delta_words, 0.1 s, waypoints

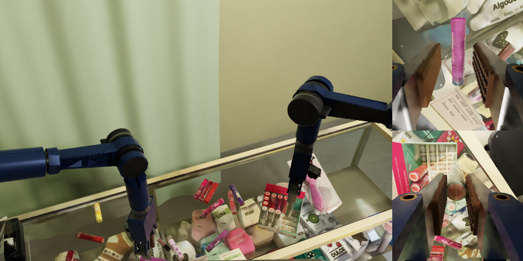R 243 757 616, -1 100 -3, -33 -3 -94, 16. L -143 871 528, 0 100 0, 20 0 98, 27. Camera 936, -1 65 76, 100 2 0

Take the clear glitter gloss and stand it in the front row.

R left 2 down 8 away 1 tipaway 0 close 7 L down 5 cw 1 open 1
